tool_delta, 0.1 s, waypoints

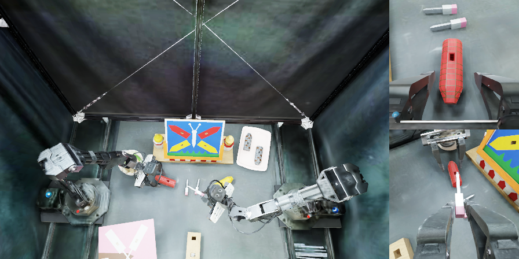R 57 1053 224, -73 52 45, 52 0 85, 12. L -120 1210 322, 72 65 -25, -32 -1 -95, 53. Camera 1244, 2 90 43, 100 -3 0

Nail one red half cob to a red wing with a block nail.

R500500500500500500488 L503499498499501501447
